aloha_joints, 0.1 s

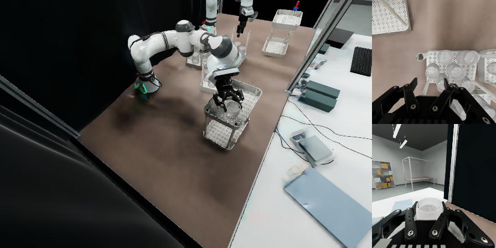R joints -125 -89 83 -87 -139 200 -132, 753 -675 324, 69 -71 -11, -72 -70 0, 68. L joints 22 -1 -54 -135 -1 134 -30, 427 273 196, 0 0 -100, -1 -100 0, 79. Camera 854 -1148 861, -37 44 -82, 83 56 -7
[0.392, -0.017, -0.938, -2.353, -0.013, 2.334, -0.517, 0.89, -2.179, -1.550, 1.450, -1.512, -2.431, 3.488, -2.306, 0.78]

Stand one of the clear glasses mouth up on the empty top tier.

[0.388, 0.066, -0.935, -2.383, 0.083, 2.413, -0.588, 0.90, -2.179, -1.561, 1.450, -1.513, -2.425, 3.488, -2.302, 0.32]
